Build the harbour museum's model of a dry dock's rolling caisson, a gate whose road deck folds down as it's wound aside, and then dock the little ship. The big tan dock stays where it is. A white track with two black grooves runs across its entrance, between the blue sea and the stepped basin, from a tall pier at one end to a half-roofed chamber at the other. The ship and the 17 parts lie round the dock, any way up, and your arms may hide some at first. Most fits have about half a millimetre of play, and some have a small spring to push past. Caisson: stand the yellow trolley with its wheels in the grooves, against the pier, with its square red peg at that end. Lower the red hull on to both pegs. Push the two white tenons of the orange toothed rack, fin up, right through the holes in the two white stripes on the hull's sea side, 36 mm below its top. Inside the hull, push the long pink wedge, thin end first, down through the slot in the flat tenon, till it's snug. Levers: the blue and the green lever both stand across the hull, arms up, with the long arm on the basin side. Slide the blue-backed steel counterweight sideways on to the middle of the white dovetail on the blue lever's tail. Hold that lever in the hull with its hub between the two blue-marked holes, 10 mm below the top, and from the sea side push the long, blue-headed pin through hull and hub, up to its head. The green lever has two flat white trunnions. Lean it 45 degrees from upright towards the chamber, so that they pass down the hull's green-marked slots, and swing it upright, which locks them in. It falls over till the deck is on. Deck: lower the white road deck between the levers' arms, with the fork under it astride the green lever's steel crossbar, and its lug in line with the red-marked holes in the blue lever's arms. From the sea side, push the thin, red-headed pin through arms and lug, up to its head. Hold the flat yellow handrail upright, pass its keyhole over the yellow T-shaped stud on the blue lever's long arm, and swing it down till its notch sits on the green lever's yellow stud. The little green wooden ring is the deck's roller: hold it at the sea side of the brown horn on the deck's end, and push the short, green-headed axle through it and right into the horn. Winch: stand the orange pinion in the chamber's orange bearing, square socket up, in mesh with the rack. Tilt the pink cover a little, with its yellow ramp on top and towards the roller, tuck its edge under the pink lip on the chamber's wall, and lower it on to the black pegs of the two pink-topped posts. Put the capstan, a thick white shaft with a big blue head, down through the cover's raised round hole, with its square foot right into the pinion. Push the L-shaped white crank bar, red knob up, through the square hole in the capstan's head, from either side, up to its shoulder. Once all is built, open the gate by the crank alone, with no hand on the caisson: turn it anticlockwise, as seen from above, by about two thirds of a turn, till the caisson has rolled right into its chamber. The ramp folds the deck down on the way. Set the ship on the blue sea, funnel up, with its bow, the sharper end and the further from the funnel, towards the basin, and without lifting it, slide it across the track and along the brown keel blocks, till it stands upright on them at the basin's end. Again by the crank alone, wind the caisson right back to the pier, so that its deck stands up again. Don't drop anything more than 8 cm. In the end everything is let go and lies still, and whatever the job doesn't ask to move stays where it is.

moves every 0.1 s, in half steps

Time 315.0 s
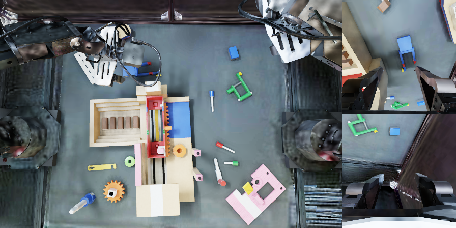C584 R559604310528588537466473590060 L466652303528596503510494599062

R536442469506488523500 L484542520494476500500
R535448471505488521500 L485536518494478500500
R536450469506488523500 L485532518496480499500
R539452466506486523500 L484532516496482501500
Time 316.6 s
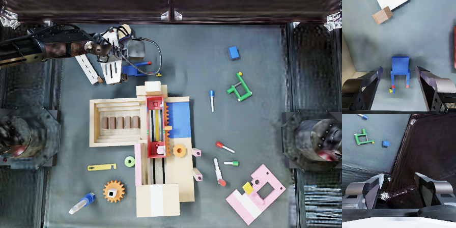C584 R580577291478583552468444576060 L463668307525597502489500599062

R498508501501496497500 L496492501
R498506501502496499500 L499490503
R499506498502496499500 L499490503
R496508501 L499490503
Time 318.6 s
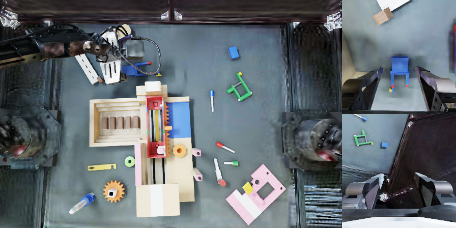C584 R582575289474580554469441574060 L463667307525597503489500599062

R486514509497498492500
R488514508497498492500
R488514508498498494500
R488514508496498495500
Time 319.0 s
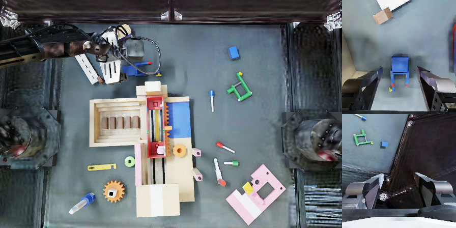C584 R582575289475580554469441574060 L463667308525597503489500599062

R486514509496498495500
R486514509497496492500
R486514509497498492500
R486514509497498492500
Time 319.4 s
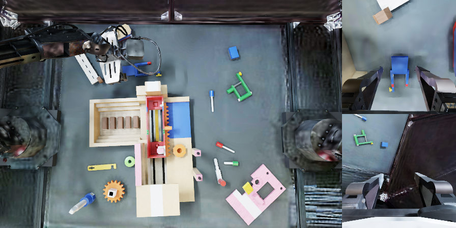C584 R582575289475580554469441574060 L463667308526597503489500599062

R488514508497498492500
R488512508498498494500
R486514509498498494500 L504508501500502500495
R486514509496498495500 L508518499500504500495
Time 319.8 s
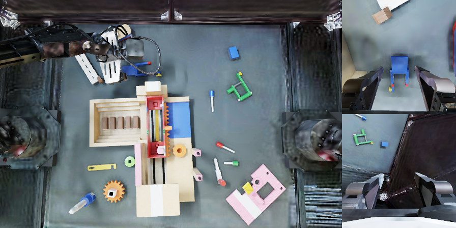C584 R582575289475580554469441574060 L463667308526597503489500599059

R486514509496498495500 L508524499
R486514509497498492500 L508528497
R486514509497498492500 L508524497
R488514508497498492500 L507524496
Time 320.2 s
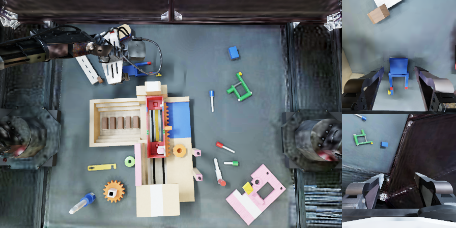C584 R582575289475580554469441574060 L464670308526596503489500599057

R488514508496498495500 L507524496
R486514509496498495500 L506518494
R486514509498498494500 L507514496
R486512509498498494500 L504514494
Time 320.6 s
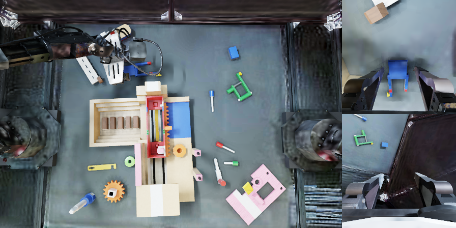C584 R582575289474580554469441574060 L464672309526596503488500599057

R486512509498498494500 L506514494
R486514509497498492500 L504514494
R486514509497498492500 L506512492
R488514508498498494500 L506510492
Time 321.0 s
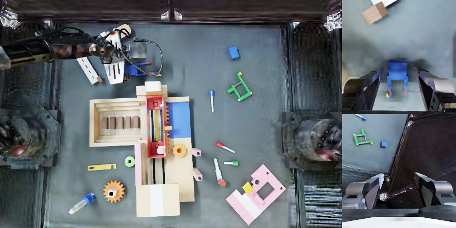C584 R582575289475580554469440574060 L464673309526596503488500599057

R486514509496498495500 L506508492
R486514509496498495500 L504508492
R486514509496498493500 L504508494
R488514508497498492500 L504508492
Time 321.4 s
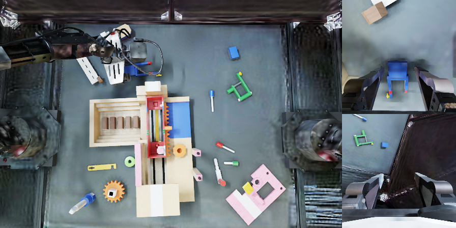C584 R582575289474580554469441574060 L464673309526596503488500599057

R488512508498498494500 L504508492
R488512508498498494500 L504508492
R489514510497498492500 L506508492
R487514511497498492500 L504506494
R488512508498498494500 L504508492
R488512508498498494500 L504508492
R487514511497498492500 L506508492
R486514509497498492500 L506508492
R488512508498498494500 L504508492
R486512509498498494500 L506508492
R486514509496496495500 L506506494
R488514508496498495500 L506508492
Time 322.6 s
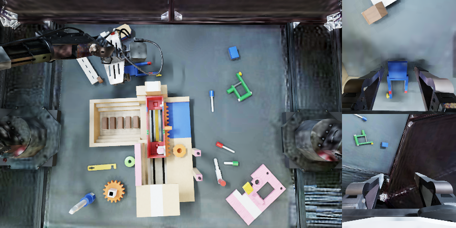C584 R582575289474580554468441574060 L464673309526596503488500599057

R488512508498498494500 L504508492
R488512508498498494500 L506508492
R488514508497498492500 L506506494
R486514509497498492500 L506508492
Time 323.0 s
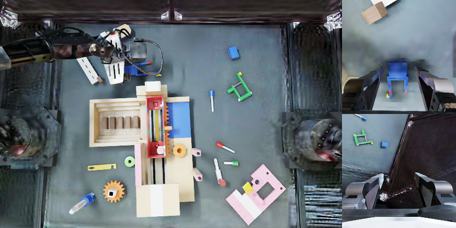C584 R582575289475580554469441574060 L464673309526596503488500599057

R486514509496498495500 L506508492
R485514507496498495500 L506508492
R486514509496498495500 L504508492
R488512508498498494500 L506508492
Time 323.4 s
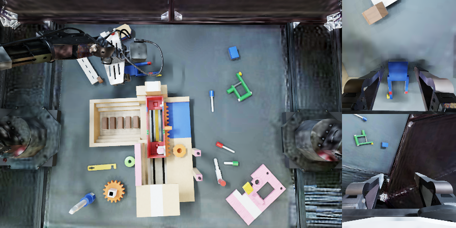C584 R582575289474581553468441574060 L464673309526597503489500599057

R488512508498498494500 L504506494
R486512509498498494500 L505504496
R488512508498498494500 L505504496
R488512508498498494500 L505502496
R488512508498498494500 L505502496
R488512508498498494500 L505502496
R488512508498498494500 L505502496
R486514509496498495500 L505502496
R486512509498498494500 L503502497
R488512508498498494500
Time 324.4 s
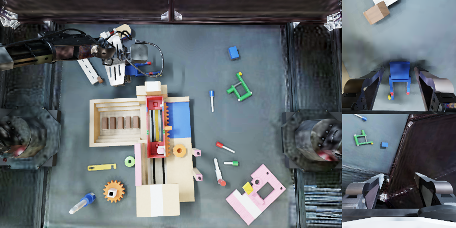C584 R582575289475580554468441574060 L464674308526597503490500599057

R488512508498498494500
R488512508498498494500
R486514509496498495500
R486512509498498494500 L503500501500500500460
R488512508498498494500 L502500499500500500460
R488512508498498494500 L503500501500500500460
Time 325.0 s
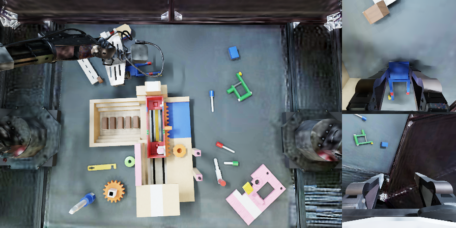C584 R582575289475580554468441574061 L464674308525597502490500599033

R486512509498498494500 L500500500500500500468
R488512508496498495500 L503500501502500499468
R488514508496498495500 L500500500500500500468
R486514509498498494500
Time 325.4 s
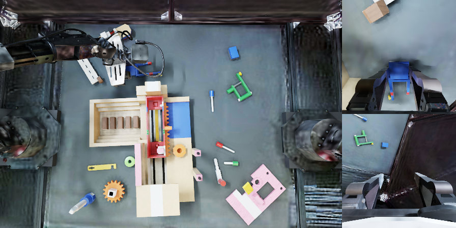C584 R582575289474581553469441574061 L465674308526597502490500599033

R488514508497498492500
R488512508498498494500
R488514508497498492500
R486512509498498494500
R486514509498498494500
R486512509498498494500
R486512509498498494500
R485514507496498493500
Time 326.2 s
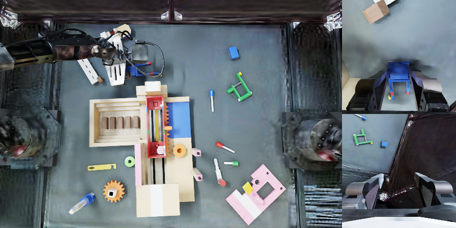C584 R582575289475580554469441574061 L465674308526597502490500599033

R485514507496498495500
R485514507496498495500
R485514507496498495500
R486512509498498494500
R486512509498498494500 L500482500
R486512509498498494500 L500466500
R486512509498498494500 L503450501
R485514507496498495500 L506440506
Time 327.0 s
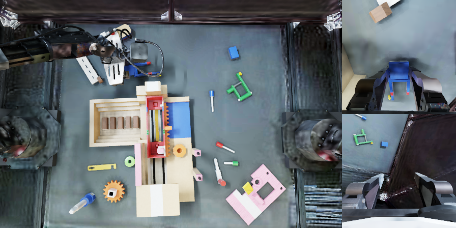C584 R582575289475580554469441574061 L464670307524597501491501600033

R485512507496498495500 L504446505
R485514507496496495500 L504452505
R486512509498498494500 L504468505
R486512509498498494500 L504480505
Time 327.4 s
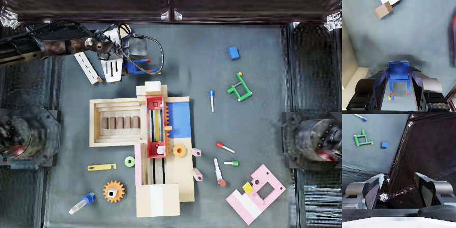C584 R582575289475581554469441574061 L464665307524597501491501600033

R489514510497498492500 L502486506
R486514509497498492500 L504486505
R488512508498498494500 L504486505
R488512508498498494500 L503490503
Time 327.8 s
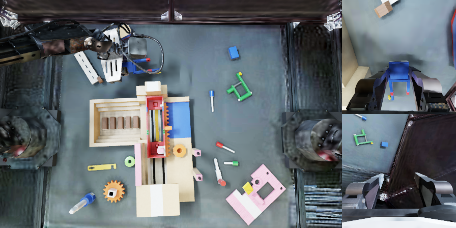C584 R582575289475580554469441574061 L464664307525597501491501600033

R486514509498498494500 L501494502
R486514509498498494500 L503492501
R486512509496498495500 L501496502
R486512509496498495500 L501496502
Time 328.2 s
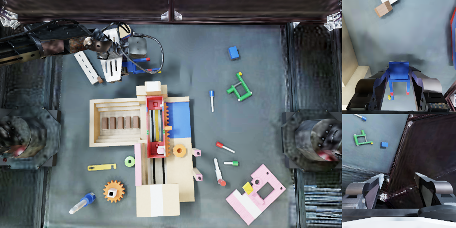C584 R582575289475580554469441574061 L465663307525597502491501600033

R486514509496498495500 L503496501
R488512508498498494500
R486512509498498494500 L501496502
R486512509498498494500 L501496502
R486512509498498494500
R488512508497498492500
R486514509497496492500 L501496502
